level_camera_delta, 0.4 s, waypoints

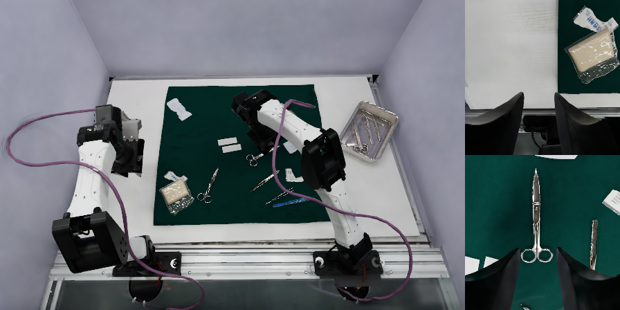R 105 899 542, 35 92 17, 51 -3 -86, 44. L -306 811 401, 0 96 28, 100 0 1, 38. Camera 963, 0 87 49, 100 0 0

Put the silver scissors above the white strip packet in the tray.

R502564507503501499501 L500500500500500500501
